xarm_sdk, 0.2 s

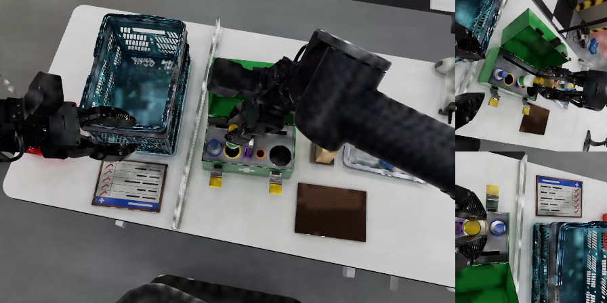R 445 35 203, -1 43 -90, 100 4 1, 19. L 381 223 260, 29 -71 -65, -92 -39 1, 45. Camera 149 3 913, 33 5 -94, 15 -99 0
right.set_servo_cartesian([445.3, 35.4, 203.1, 179.3, -25.3, 92.6])
right.set_gripper_position(166)
left.set_servo_cartesian([381.2, 222.8, 260.3, 179.4, -49.8, -66.5])
left.set_gripper_position(381)

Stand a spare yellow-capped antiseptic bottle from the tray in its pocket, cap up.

right.set_servo_cartesian([445.7, 32.2, 162.6, 180.1, -24.7, 91.5])
right.set_gripper_position(57)
left.set_servo_cartesian([381.2, 223.0, 260.3, 179.4, -49.8, -66.5])
left.set_gripper_position(387)
